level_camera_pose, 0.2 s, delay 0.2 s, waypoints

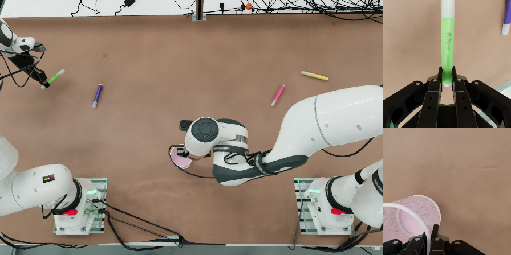R -13 911 192, -12 99 3, 99 12 -2, 6. L -703 942 544, 20 92 -33, 86 -33 -39, 16. Camera 1044, -1 95 33, 100 1 0
R497728298488599503599512498006 L324735386520592467586467461016

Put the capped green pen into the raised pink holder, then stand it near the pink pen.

R502725305490599500599510499000 L339730386530586458588458479000
